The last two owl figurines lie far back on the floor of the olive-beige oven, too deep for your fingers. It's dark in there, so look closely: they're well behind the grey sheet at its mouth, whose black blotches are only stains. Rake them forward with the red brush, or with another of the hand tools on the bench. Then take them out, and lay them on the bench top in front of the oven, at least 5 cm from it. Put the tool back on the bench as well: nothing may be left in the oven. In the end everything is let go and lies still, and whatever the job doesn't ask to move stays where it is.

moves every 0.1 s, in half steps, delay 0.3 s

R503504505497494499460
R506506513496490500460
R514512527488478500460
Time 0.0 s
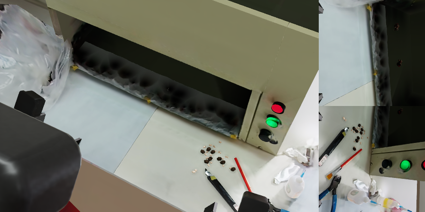C556 R546717328525560576594502467107e498672211 L449718381548560564580500439107e373671279

R518518538483468499460e625510532
R528518551484464496467e643502547
R532522553481460495479
R529526552479458496493
R530528554479460496500
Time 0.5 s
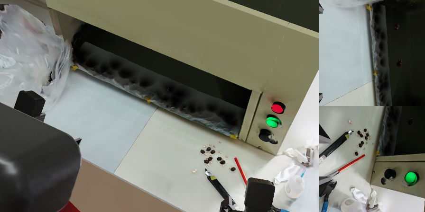C556 R548720334511568573599500485047e515673217 L449718381548560564580500439107e373671279

R528536546482466497500
R527538540485470498500
R517530527489480497500
R513518518493488497500
R502508508497494499500
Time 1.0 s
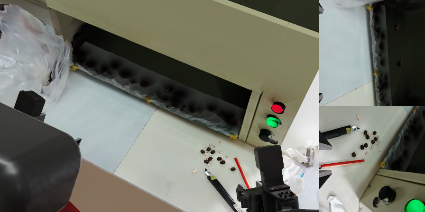C556 R554729345488579560598500520033e542669233 L449718381548560564580500439107e373671279

R504502502
hold
hold
R503506501
R503512501
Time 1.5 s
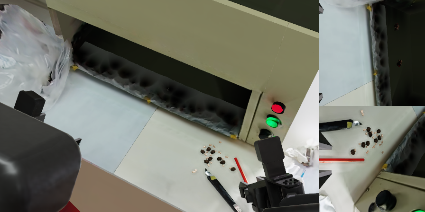C556 R556732349485582555596500527033e547667240 L449718381548560564580500439107e373671279

R500512500
R498510501
R498512501
R498510501
R498508501
R498510501
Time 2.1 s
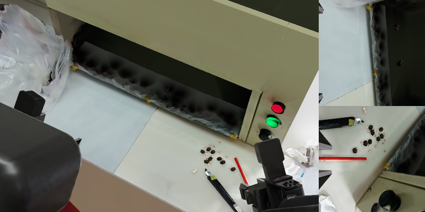C556 R557734349485582555596499527033e547667240 L449718381548560564580500439107e373671279

R498510501
R497510499
R498510501
R497512502
R500500500
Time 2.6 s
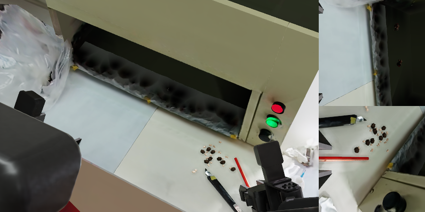C556 R557737348485582555596499527033e546668241 L449718381548560564580500439107e373671279

R500500500
hold
hold
R497502499500500500467
R497502499500500500467
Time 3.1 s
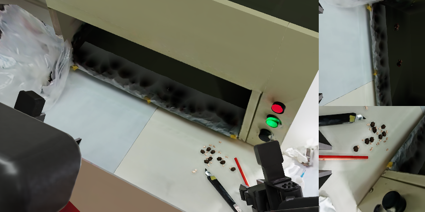C556 R557737349485582555596499527033e546668241 L449718381548560564580500439107e373671279

R499502498500500500480
R499502498500500500494
R499502498500500500494
R499502498500500500494
hold
